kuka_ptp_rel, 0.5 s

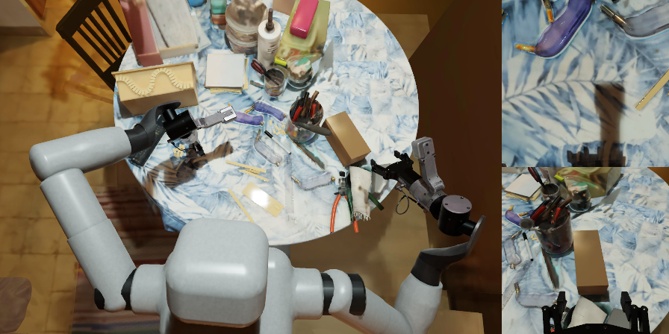R joints -29 43 57 -119 21 57 64, 359 -430 240, 74 32 -60, 38 -93 -3, 71. L joints -108 30 131 -92 -92 50 -6, 456 146 71, 16 -5 -99, -87 -47 -11, 16. Camera 40 -45 1177, 29 1 -96, 2 -100 0

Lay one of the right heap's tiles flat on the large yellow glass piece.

L: PTP_REL {A1 -7.50, A2 14.04, A3 8.57, A4 -1.58, A5 22.92, A6 -1.88, A7 -23.22}
L: GRIP(15.3)
